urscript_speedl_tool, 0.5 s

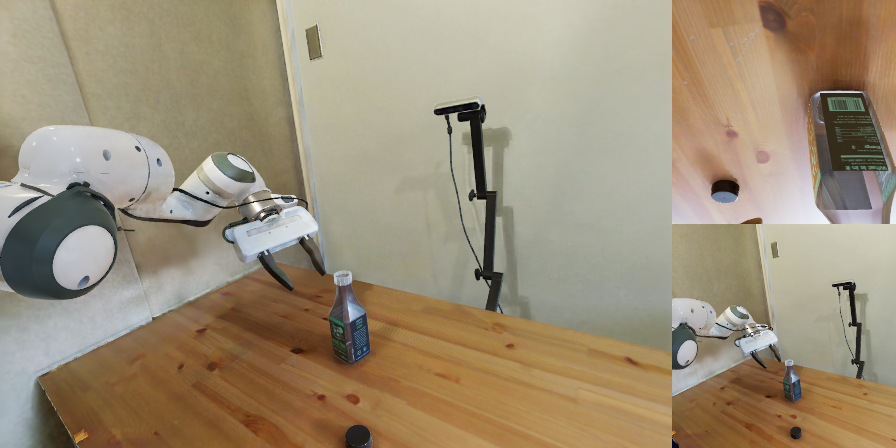R -104 295 671, 48 70 -53, 74 -1 67, 79. Camera 472, -3 27 96, 99 12 0

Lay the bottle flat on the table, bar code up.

speedl(in_tool([-0.003, 0.025, 0.017, 0.01, -0.04, 0.01]), a=5)
rq_move(0)
